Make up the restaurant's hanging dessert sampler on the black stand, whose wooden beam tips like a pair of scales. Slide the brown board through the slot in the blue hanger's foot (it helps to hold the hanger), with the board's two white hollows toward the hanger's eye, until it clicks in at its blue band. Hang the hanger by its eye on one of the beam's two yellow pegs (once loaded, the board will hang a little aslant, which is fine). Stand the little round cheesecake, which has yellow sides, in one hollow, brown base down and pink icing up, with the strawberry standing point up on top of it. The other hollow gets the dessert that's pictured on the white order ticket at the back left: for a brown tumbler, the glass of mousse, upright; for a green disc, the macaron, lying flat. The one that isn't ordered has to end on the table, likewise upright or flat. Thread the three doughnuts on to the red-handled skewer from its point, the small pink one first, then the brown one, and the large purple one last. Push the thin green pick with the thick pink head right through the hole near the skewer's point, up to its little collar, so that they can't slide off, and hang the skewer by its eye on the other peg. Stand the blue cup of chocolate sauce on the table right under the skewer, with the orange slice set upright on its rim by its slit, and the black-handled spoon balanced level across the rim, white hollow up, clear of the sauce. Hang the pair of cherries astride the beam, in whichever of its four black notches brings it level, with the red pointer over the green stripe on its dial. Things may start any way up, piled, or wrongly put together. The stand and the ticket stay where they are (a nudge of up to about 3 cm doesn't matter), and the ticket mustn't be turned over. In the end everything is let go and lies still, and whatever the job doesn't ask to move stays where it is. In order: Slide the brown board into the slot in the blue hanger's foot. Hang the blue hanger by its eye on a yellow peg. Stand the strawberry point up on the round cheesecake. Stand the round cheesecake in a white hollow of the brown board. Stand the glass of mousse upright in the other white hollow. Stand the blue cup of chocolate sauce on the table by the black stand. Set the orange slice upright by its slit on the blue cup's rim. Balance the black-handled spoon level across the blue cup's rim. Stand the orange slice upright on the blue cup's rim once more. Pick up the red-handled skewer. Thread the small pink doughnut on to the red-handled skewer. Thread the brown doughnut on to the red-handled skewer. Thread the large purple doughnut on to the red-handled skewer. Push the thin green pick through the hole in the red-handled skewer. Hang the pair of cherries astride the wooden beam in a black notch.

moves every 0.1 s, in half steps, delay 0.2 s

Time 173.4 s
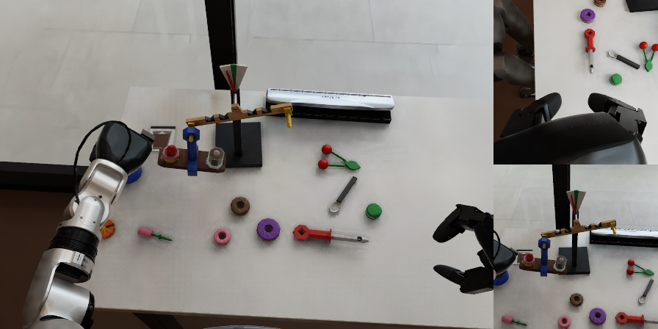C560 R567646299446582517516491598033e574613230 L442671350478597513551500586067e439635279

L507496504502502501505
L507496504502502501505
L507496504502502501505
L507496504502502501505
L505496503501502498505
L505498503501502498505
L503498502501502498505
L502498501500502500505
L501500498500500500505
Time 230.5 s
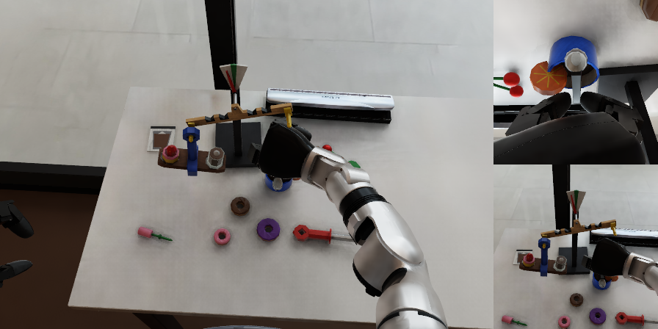C560 R513667356505578562400499509012e542626291 L418646302555582514488491599033e421613231

R500500500500500500507
R500500500502500501506
R500500500502500501506
R500500500502500501505
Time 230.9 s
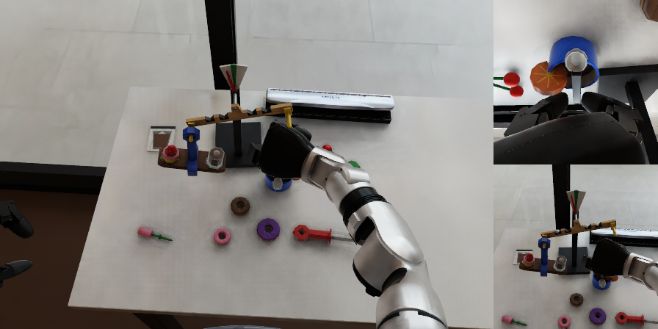C560 R513667356505578563400499509017e542626291 L418646302555582514488491599033e421613231

R498500499499500502505
R498500499499500502505
R500500500499500502505
R498500499499500502505
R499484481499500502505
R497468466501500503505
R492456447497512510505
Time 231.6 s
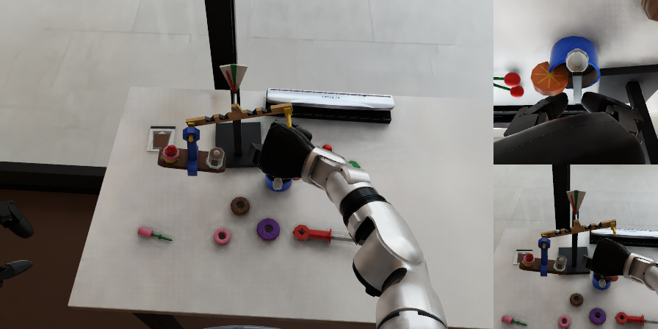C560 R514667355506578562400500509017e543627290 L418646302555582514488491599033e421613231

R479454437492524518505
R482460429486544529505
R489464428482560534505
R495468430480568537506
